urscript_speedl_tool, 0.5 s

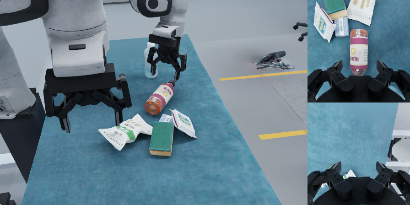R -116 342 364, -2 100 -2, -98 -2 -22, 85. L 40 531 827, -12 97 -23, -89 -1 45, 85. Camera 642, 0 62 78, 100 0 0

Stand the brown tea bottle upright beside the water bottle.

speedl(in_tool([0.000, 0.000, 0.000, 0.00, 0.00, 0.00]), a=5) # right
rq_move(0) # right
speedl(in_tool([0.000, 0.001, 0.124, 0.00, 0.00, -0.01]), a=5) # left
rq_move(0) # left
